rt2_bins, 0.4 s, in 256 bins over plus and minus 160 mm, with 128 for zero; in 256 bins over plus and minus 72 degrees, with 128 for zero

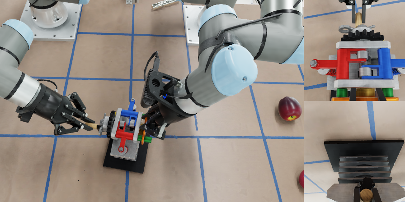R 572 -119 139, 13 69 -71, -98 18 0, 15. L 596 45 213, -8 -46 -88, -98 18 -1, 25. Camera 866 18 799, -50 6 -87, 2 100 6

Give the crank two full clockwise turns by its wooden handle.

0 137 126 108 128 128 128 245 128 128 128 128 128 128 221
